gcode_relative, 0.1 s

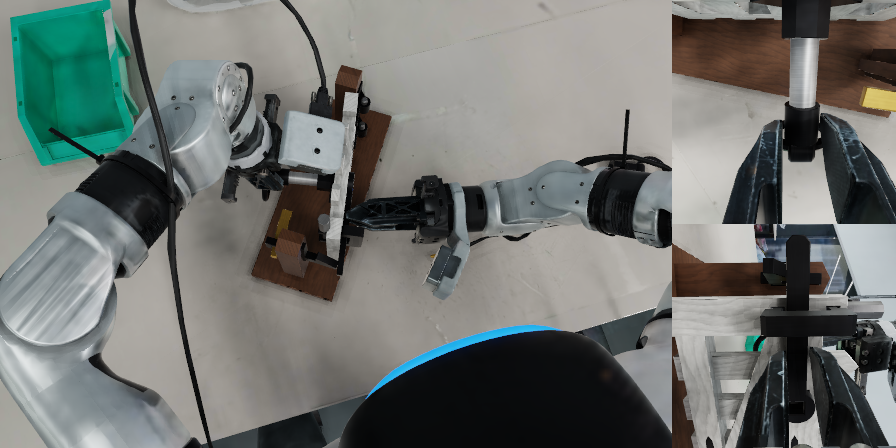R 252 -25 101, 24 97 -1, 0 1 100, 12. L 322 43 103, -6 -21 -98, -91 41 -3, 18. Camera 91 48 675, 27 -8 -96, -30 -95 0

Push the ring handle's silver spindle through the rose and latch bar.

T1 G91 G1 X0.0 Y0.0 Z0.0 A0.0 B0.0 C0.0 S0.0
T2 G91 G1 X-0.3 Y-2.3 Z0.0 A-0.2 B0.0 C-0.2 S0.0
